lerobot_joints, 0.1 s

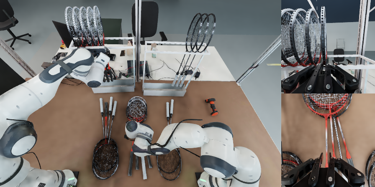R joints 57 33 7 -109 -10 142 73, 287 43 61, 5 0 -100, -5 -100 0, 28. L joints -11 13 -14 -92 121 148 -120, 783 273 600, 100 6 3, 6 -100 0, 10. Camera 6 8 1116, 58 -2 -81, 1 -100 3
{"right_j1.pos": 56.7, "right_j2.pos": 32.6, "right_j3.pos": 6.7, "right_j4.pos": -108.6, "right_j5.pos": -9.9, "right_j6.pos": 141.9, "right_j7.pos": 73.3, "right_grip.pos": 31, "left_j1.pos": -10.6, "left_j2.pos": 12.6, "left_j3.pos": -14.3, "left_j4.pos": -92.3, "left_j5.pos": 120.9, "left_j6.pos": 147.9, "left_j7.pos": -120.4, "left_grip.pos": 11}

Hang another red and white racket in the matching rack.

{"right_j1.pos": 56.7, "right_j2.pos": 32.6, "right_j3.pos": 6.7, "right_j4.pos": -108.6, "right_j5.pos": -9.9, "right_j6.pos": 141.9, "right_j7.pos": 73.3, "right_grip.pos": 31, "left_j1.pos": -10.6, "left_j2.pos": 12.6, "left_j3.pos": -14.3, "left_j4.pos": -92.3, "left_j5.pos": 120.8, "left_j6.pos": 147.9, "left_j7.pos": -120.4, "left_grip.pos": 4}
